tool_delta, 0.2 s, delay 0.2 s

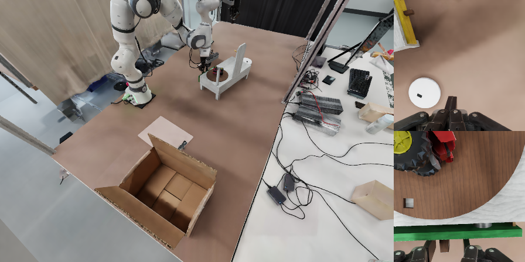R 53 765 1147, 2 100 0, -73 2 -68, 40. L 291 533 1507, -1 100 1, -51 -1 86, 1. Camera 864, -1 81 58, 100 2 0

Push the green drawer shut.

R518494506498499497500 L500500500500500500499
